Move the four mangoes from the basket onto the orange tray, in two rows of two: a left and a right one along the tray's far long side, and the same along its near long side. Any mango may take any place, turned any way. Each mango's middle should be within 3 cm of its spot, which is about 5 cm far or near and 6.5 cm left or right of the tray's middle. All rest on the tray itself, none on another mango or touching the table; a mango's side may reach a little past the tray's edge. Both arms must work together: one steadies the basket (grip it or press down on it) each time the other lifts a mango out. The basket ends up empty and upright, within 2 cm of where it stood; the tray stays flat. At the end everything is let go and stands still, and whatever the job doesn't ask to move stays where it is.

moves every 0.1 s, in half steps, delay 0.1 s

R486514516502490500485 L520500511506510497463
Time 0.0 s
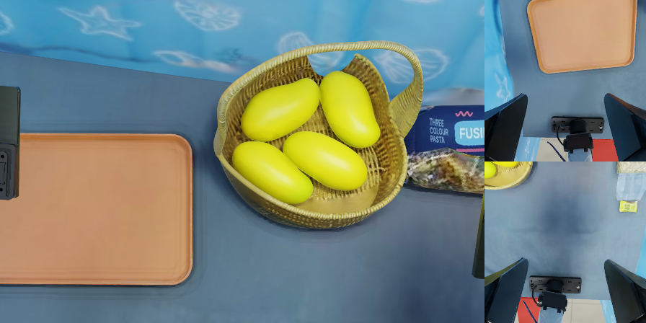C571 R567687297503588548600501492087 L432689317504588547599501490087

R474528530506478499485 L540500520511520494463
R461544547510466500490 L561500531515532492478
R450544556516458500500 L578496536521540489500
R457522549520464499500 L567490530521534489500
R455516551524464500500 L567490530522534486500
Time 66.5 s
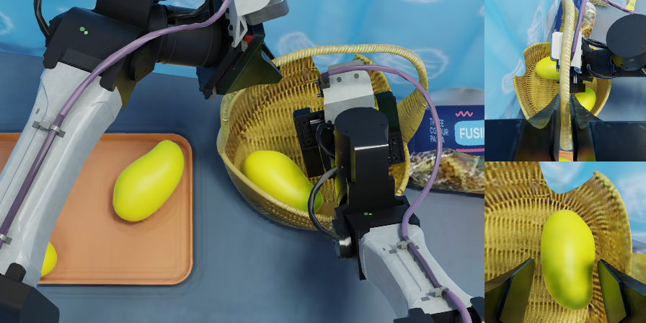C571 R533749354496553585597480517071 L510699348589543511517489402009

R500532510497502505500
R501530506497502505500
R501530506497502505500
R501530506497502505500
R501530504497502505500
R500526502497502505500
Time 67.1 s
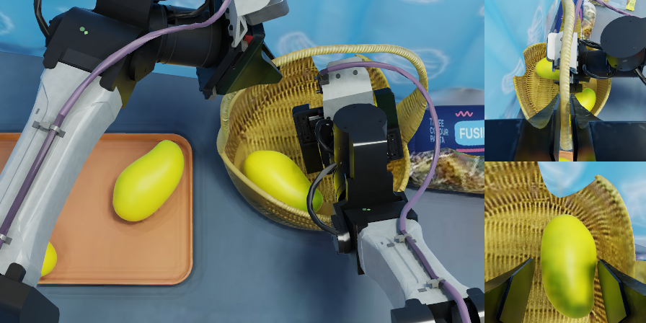C571 R533751355496553584597480517071 L510699348589543511517489402009

R500514502
R498504502
hold
hold
hold
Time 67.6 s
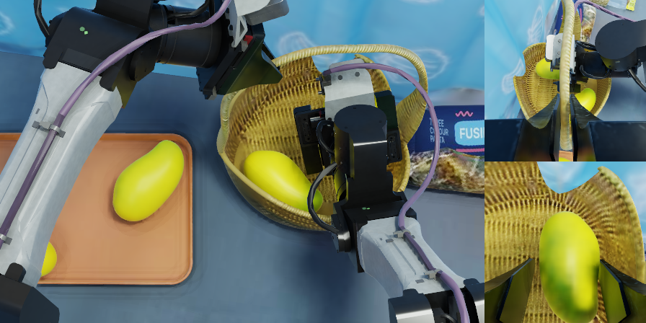C571 R533753355496554584597482516071 L510699348589543511517489402009

hold
R500502498498500500460
R500502498498500500460
R500502498498500498460
R500502498498500498460
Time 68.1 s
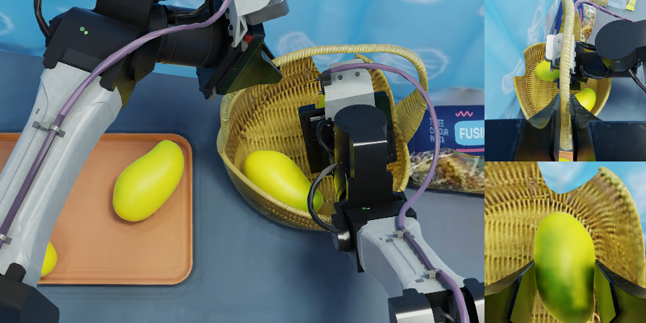C571 R533753355496554584597483516059 L510699348589543511517489402009

R502502498498500498460
hold
R500482486500498502490
R500462476503496506490
R496438464507494509490
R497416452510492513490
R492402451512490514490
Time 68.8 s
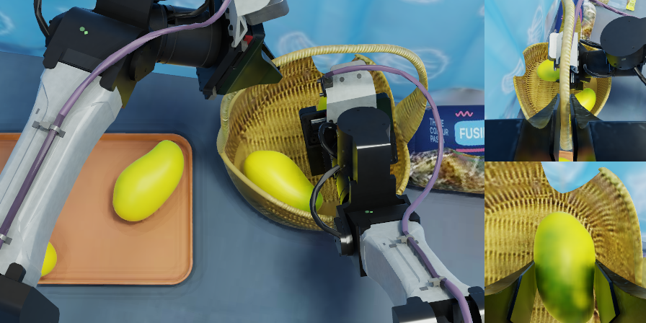C571 R532748352492552585597485518059 L510699348589543511517489402009

R488406451512490514490
R482420446508488513490
R477432441506486511490
R470436438504484512490
R464436437504484510490
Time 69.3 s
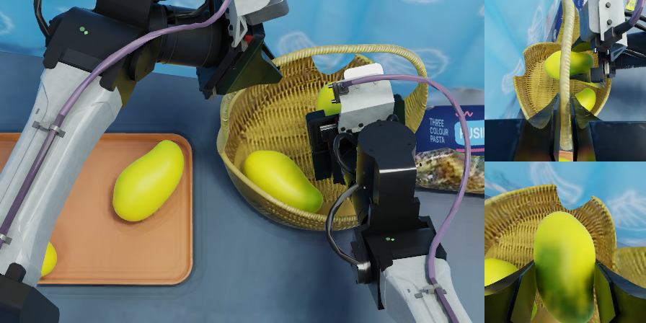C571 R530730346483542589597491523059 L510699348589543511517489402009

R457442434503484508490
R449450431501482508490
R440464426499480506490
R438472425499480504490
R436480425498478502490
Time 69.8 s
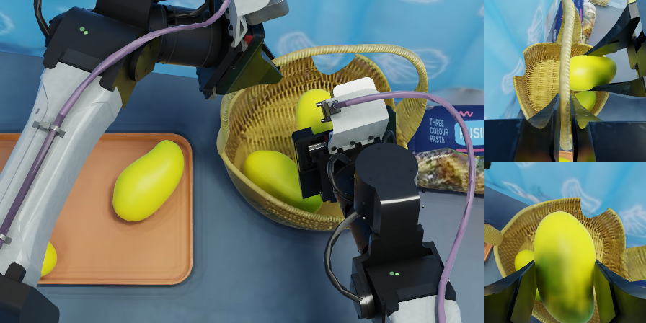C571 R521718337472537589594493532059 L510699348589543511517489402009

R434484425498480500490
R435488431498480500490
R433494433498480498490
R434500441498482498490
R433504448497484496490
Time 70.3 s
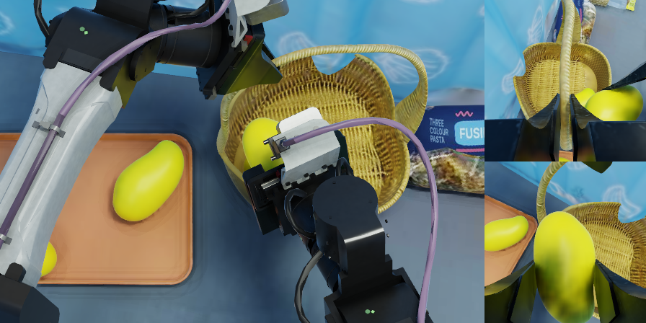C571 R505715326458537583588494548059 L510699348589543511517489402009

R435508457497486494490
R436508467499488494490
R435510484499492494490
R433512496499492492490
R428510507501492494490
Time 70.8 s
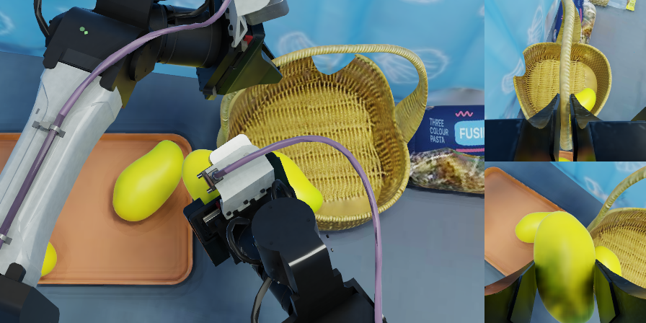C571 R488718320448540575580493560059 L510699348589543511517489402009

R429508509503492493490
R427508513503492495490
R424506520505492495490
R446496518508496497490
R445496523510494496490
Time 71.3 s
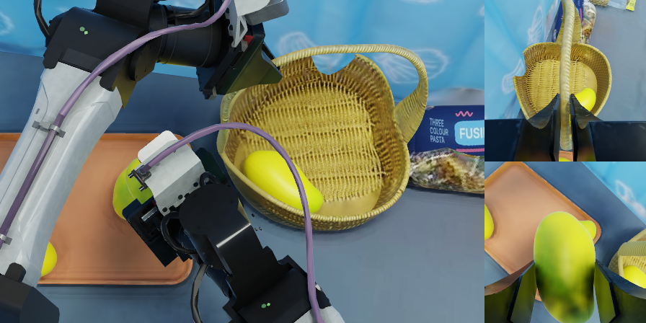C571 R473724321443546568574493567059 L510699348589543511517489402009

R437496526510492498490
R437498526512492498490
R431504525512490496490
R427506525512488496490
R422502532512488496490
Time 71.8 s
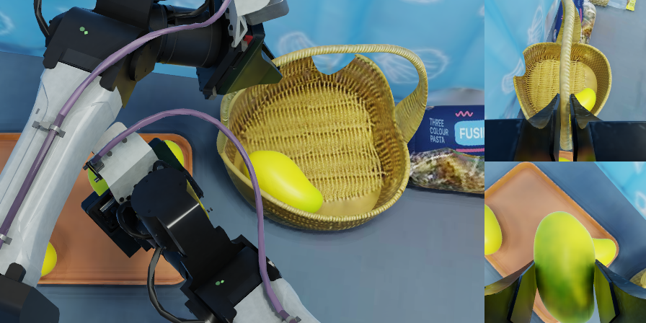C571 R460728325440548564569492571059 L510699348589543511517489402009

R420508531512486496490
R419514529510484496490
R419520527509482495490
R440514517507486495490
R441518513507482495490
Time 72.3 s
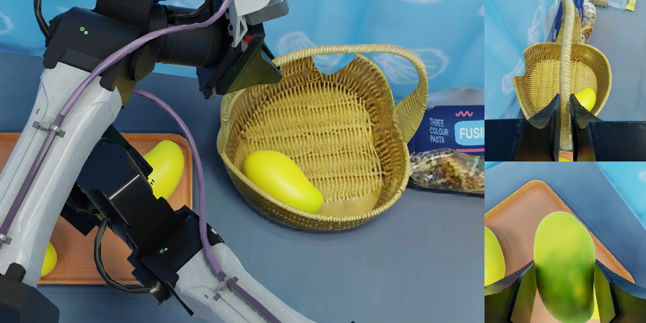C571 R446733332437547561564488576059 L510699348589543511517489402009

R437526514505480493490
R424536518505478491490
R442538507502482490490
R447550500500478488490
R451550499498478488490
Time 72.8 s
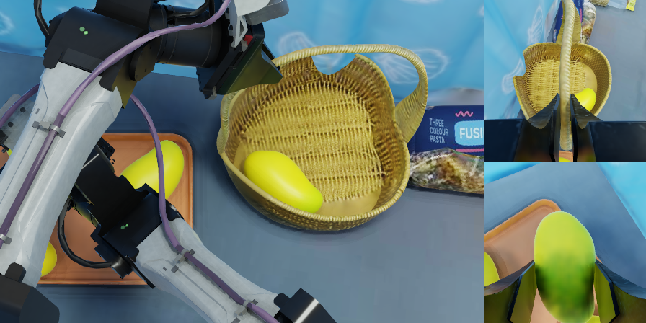C571 R434739337433548557558486580059 L510699348589543511517489402009

R448548506500476488490
R463544498498480488490
R476546488498480486490
R481542485498480488490
R484540486498480488490
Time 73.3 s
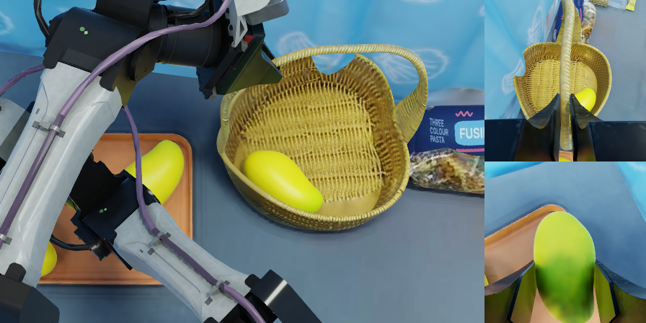C571 R428746340430550550550484585059 L510699348589543511517489402009

R486540488498482488490
R490536487498484490490
R494532489499488492490
R498530488499490492490
R498528490501492494490
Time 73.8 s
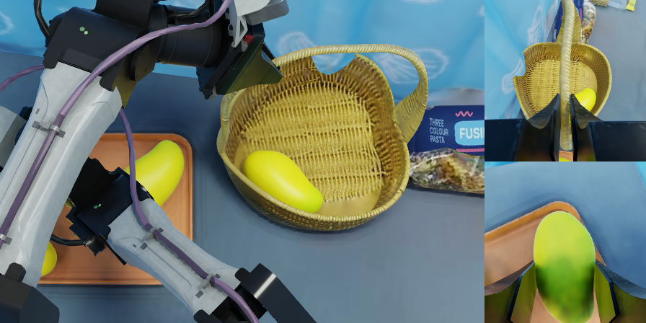C571 R426751340428553545544484588059 L510699348589543511517489402009

R499528492501494494490
R499524492501494496490
R499520492501494496490
R499516492501494496490
R499514492502494498490
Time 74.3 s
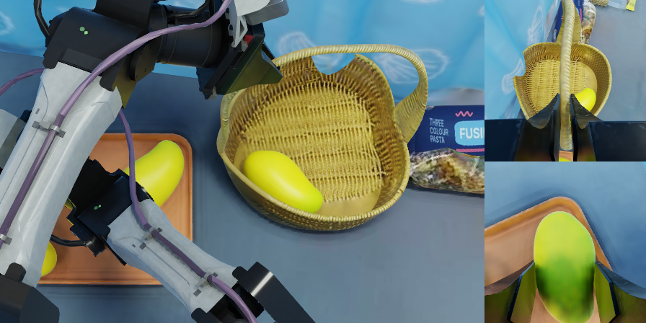C571 R426753339428554545544484589059 L510699348589543511517489402009

R499516492502494498490
R499516492502494498490
R499516494
R499514494
R499512496
R499510496
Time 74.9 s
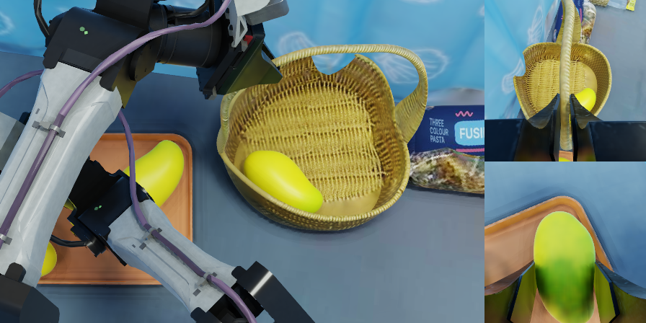C571 R426753339428553544541483589059 L510699348589543511517489402009

R501510496
R501510496
R501510496
R503510495
R501510496
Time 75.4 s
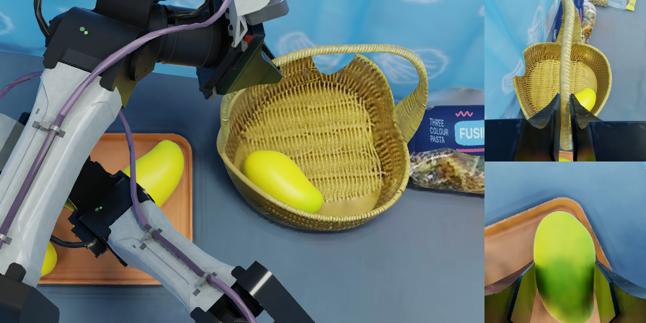C571 R425753339427553544541482589059 L510699348589543511517489402009

R501508496
R501508496
R501508496
R501508496
R503508495497500496519
R503508495497500496519
R501508496497500496517
R502496500
R502492500
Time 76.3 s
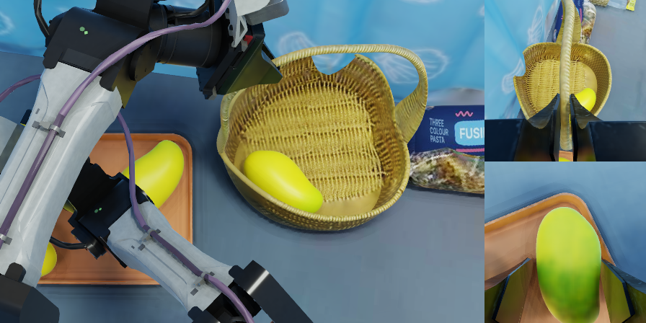C571 R426755339428554543541483590076 L510699348589543511517489402009

R502492500
R502492500
R510464496500506500500
R519436491500510500500
R534398485500520502500
R548358481503530504500
R534360495507526509500
R535348507510538515500
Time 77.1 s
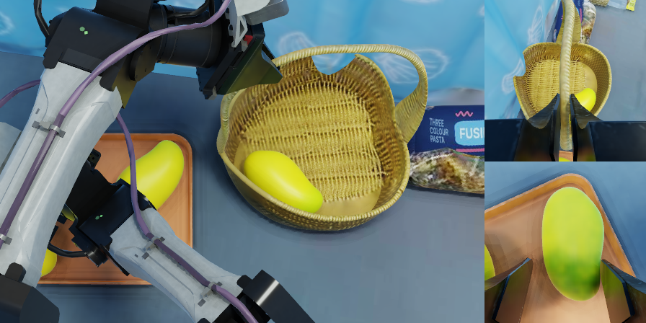C571 R431749333433560545545484588076 L510699348589543511517489402009

R546360509511548517500
R560394509504558514511
R561408513504564516511
R560422521505566517506
R562434523505568517500
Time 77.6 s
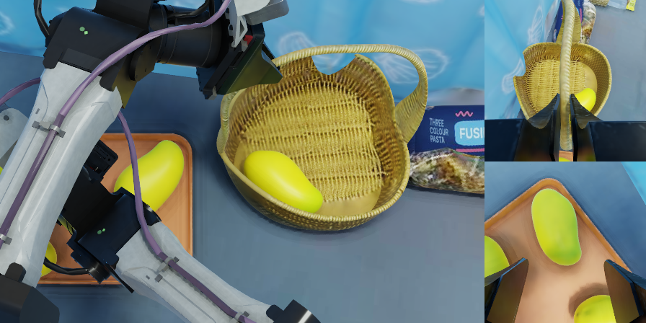C571 R438739332447559560567486573086 L510699348589543511517489402009

R563438525503568518500
R561434525505568519500
R561432525505568519500
R560428523505568521500
R560426523507568521500
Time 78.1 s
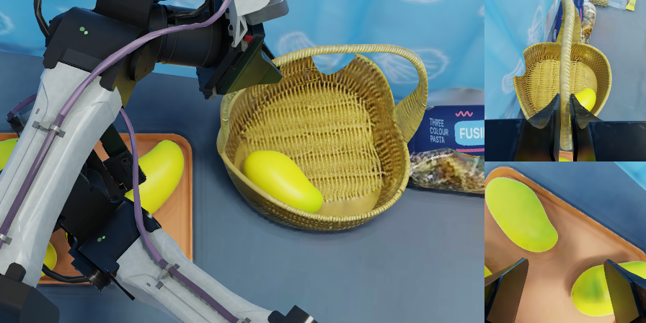C571 R448742334470564571588489547086 L510699348589543511517489402009

R557422526508568523500
R553420526510568523500
R553426526512566522500
R556440522509566519500
R558456519507566517500
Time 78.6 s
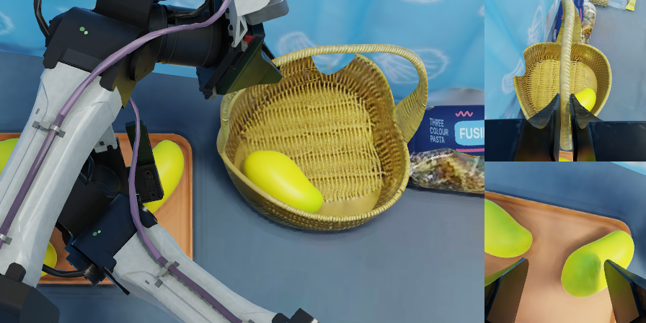C571 R456739335492565575599495515086 L510699348589543511517489402009

R555466516509566517500
R553486514506566513500
R548508507506566511500
R543516503505562509500
R537508502507550507500
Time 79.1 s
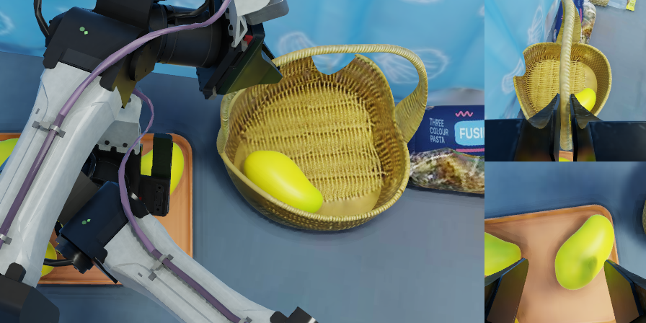C571 R463740335512567573598502482086 L510699348589543511517489402009

R527496502511542504500
R516488502513534504500
R512488502515530504500
R514492500512528502500
R515494504512526502500
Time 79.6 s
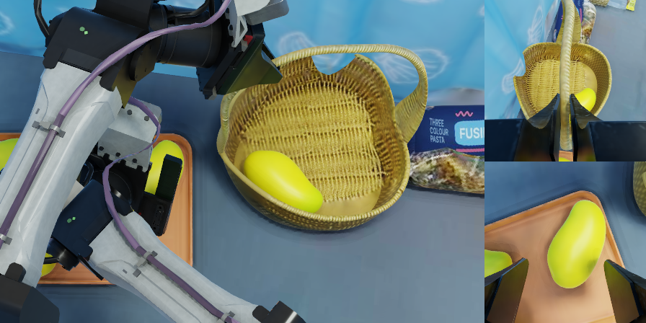C571 R464743333522568570594504466086 L510699348589543511517489402009

R513494506512526502500
R513490508512522500500
R512484510514518500500
R512480512514512498500
R512478514514510498500
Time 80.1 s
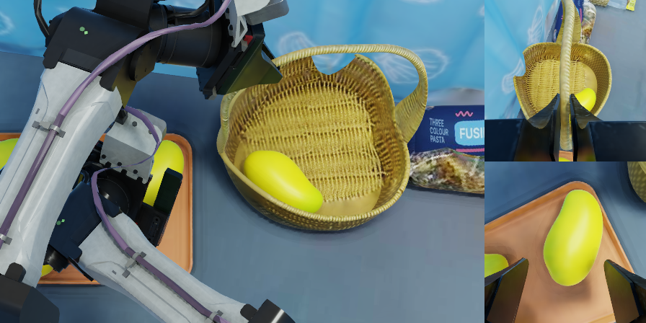C571 R464745331526568568591506459086 L510699348589543511517489402009

R513478516514510498500
R513478516512508498500
R510480515510508498500
R508484511508504499500
R505490507506504499500
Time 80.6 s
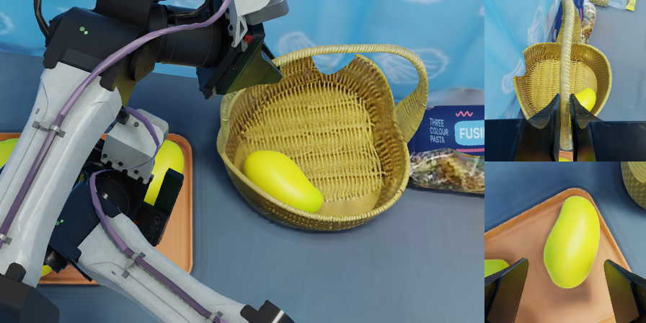C571 R465742333529565570590507456086 L510699348589543511517489402009

R505498503
hold
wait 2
R505520505497500494500
R508536511495502491500
R510542511494502487500
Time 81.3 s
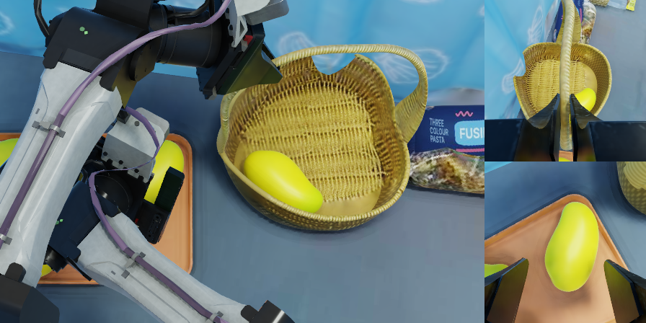C571 R465743334531563571589507455086 L510699348589543511517489402009

R509542509494500489500
R514534510497500492500
R512524512
R512524512
R510528511
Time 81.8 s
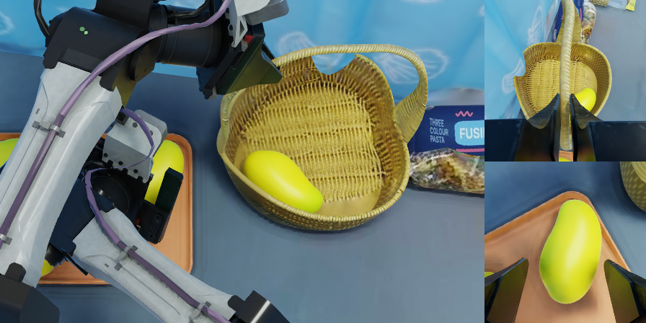C571 R467749335534564569589502454086 L510699348589543511517489402009

R506530511
R502530514
R504532514
R504530512
R504524510
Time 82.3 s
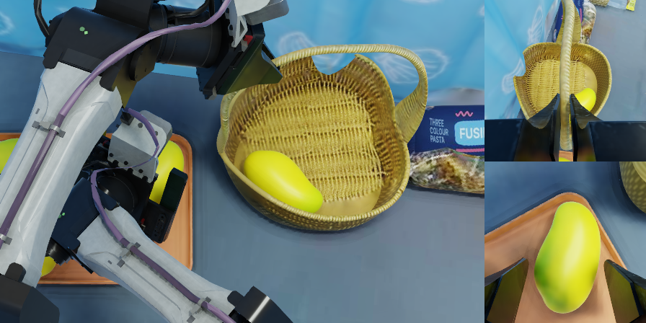C571 R468751335535564569589501454086 L510699348589543511517489402009

R502518510
R501518508
R501518508
R501518506
R501516506
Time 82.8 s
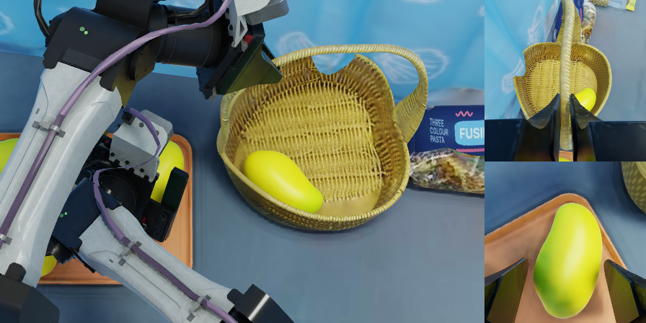C571 R468752336534563569589501454086 L510699348589543511517489402009

R501510504
hold
hold
hold
hold
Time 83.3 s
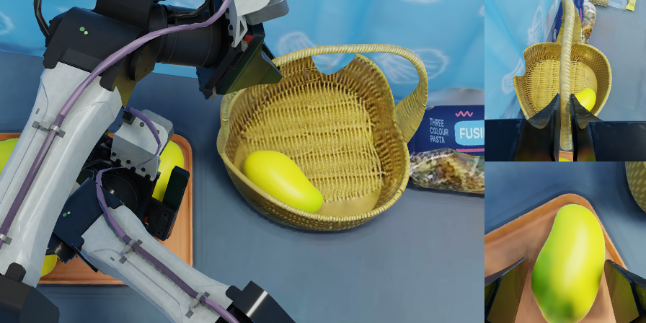C571 R468754337534563569589501455086 L510699348589543511517489402009

hold
R500498498498500500460
R500498498498500500460
R500498498498500500460
R500498498500500500460
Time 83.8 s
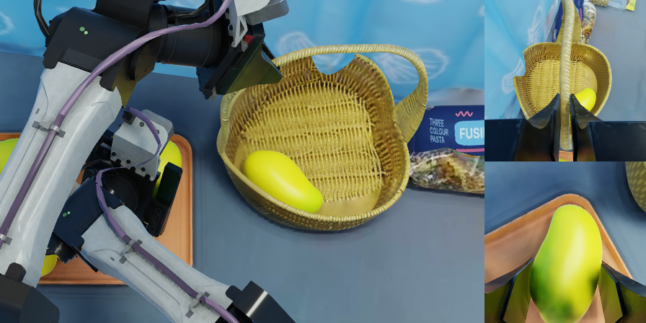C571 R468754337534563569589501455067 L510699348589543511517489402009

R500498498500500502460
R498498498500500502460
R500486498
R500474498
R492466503
R487458506
R476464514
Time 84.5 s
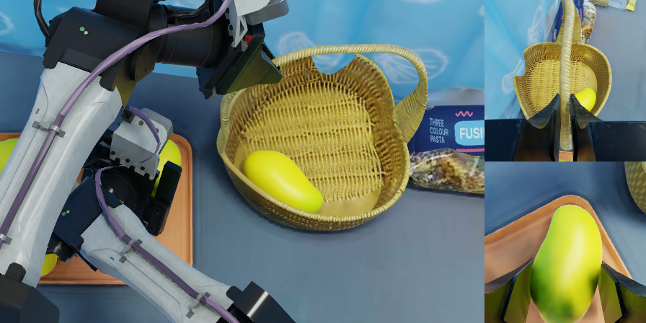C571 R467750338533563570589503455067 L510699348589543511517489402009

R474486512
R484506502493500495490
R493518493493500493490
R498518490493500493490
R493512495
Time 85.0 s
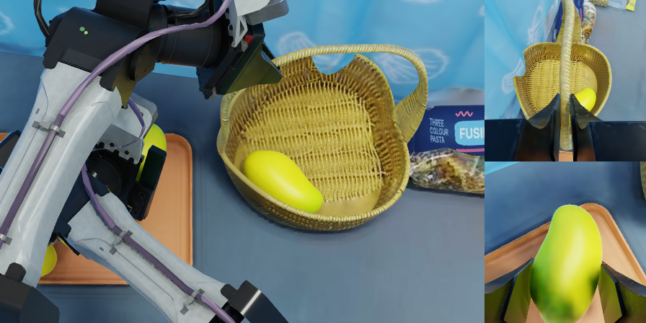C571 R463751341534563570589502455066 L510699348589543511517489402009

R491508497
R495510497
R497510494
R497512494
R497510494
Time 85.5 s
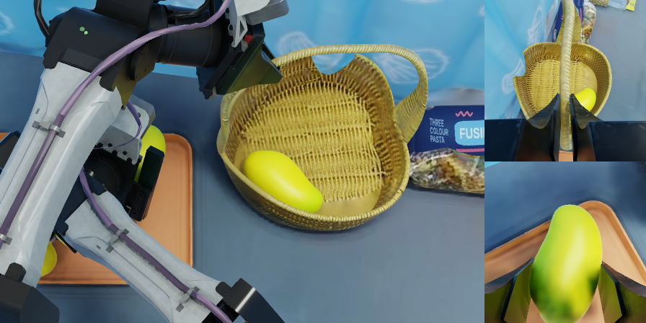C571 R462752341534563570589501455066 L510699348589543511517489402009

R497510494
R497510494
R497510494
R497510496
R497508496
R497504496
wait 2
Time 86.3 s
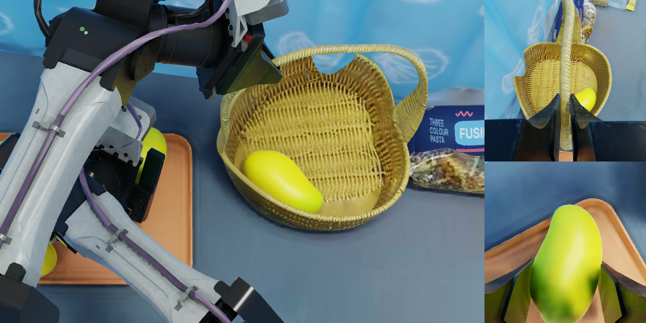C571 R463754341535563569589500455066 L510699348589543511517489402009

R498498498
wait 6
R498498498500500502521
R498498498500500502521
R498498498498500502519
R494490503
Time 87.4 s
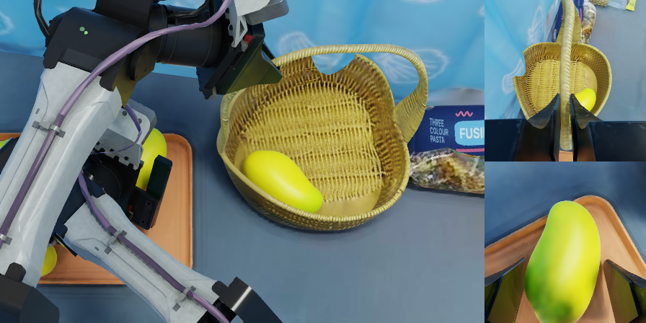C571 R463755340536564568589499455086 L510699348589543511517489402009

R497488505
R497486507
R497486507
R494462503505498503500
R493438497507496503500
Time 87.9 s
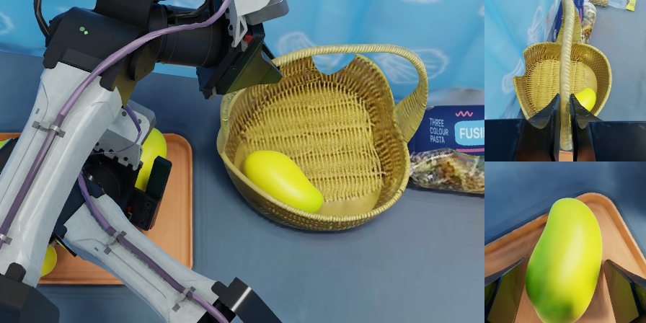C571 R462755340535564569589500455086 L510699348589543511517489402009

R495426493510492502500
R495412491516488502500
R496412490520486501500
R494418499525484502500
R495434507527484502500
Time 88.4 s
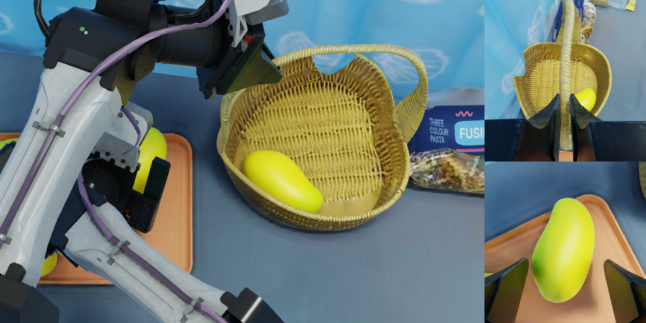C571 R462746337529562573592504460086 L510699348589543511517489402009

R496442511526486500500
R498444512527486502500
R500442512527486504500
R505440509527486504500
R508436511527486506500
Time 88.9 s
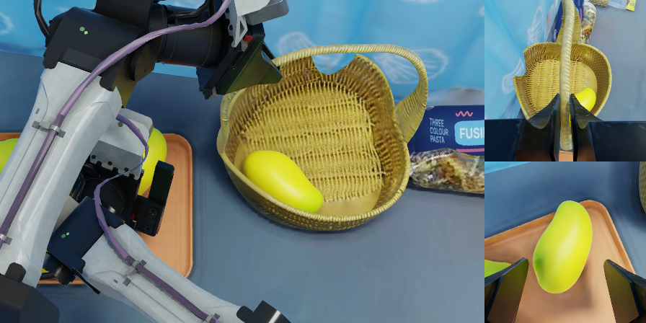C571 R463743336522557579595507469086 L510699348589543511517489402009

R513434506528484508500
R518434501528484508500
R526432496528482508500
R529428493528482510500
R540424486530478512484
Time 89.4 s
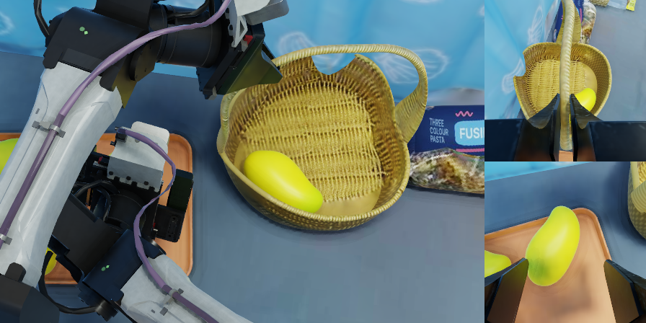C571 R468738331513549586597511479086 L510699348589543511517489402009

R546420483530474514484
R529430493524478512490
R533428505524478512500
R541430506524476512500
R563440500522474509500
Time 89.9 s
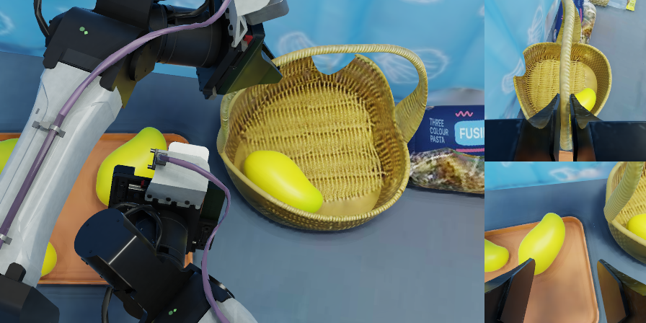C571 R478730326500541591598516493071 L510699348589543511517489402009

R564432508522472509500
R557432517522470511500
R556442520522468509500
R556456520519466507500
R556462522517464507500
